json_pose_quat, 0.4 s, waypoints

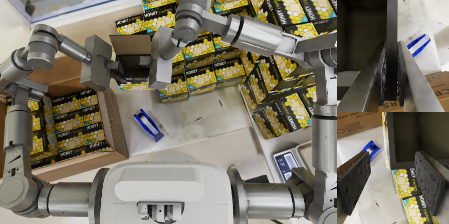R 418 70 465, 14 39 -91, 99 -7 12, 41. L 424 178 406, 0 -44 -90, -100 -1 0, 7. Camera 52 -37 1179, 29 5 -95, 0 -100 -5
{"right": {"position": [0.418, 0.070, 0.465], "rotation": [0.096, -0.704, -0.677, -0.191], "gripper": 0.041}, "left": {"position": [0.424, 0.178, 0.406], "rotation": [0.160, 0.693, -0.684, 0.160], "gripper": 0.007}}

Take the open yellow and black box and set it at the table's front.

{"right": {"position": [0.421, 0.092, 0.464], "rotation": [0.102, -0.675, -0.701, -0.207]}, "left": {"position": [0.425, 0.178, 0.406], "rotation": [0.161, 0.694, -0.684, 0.160], "gripper": 0.000}}
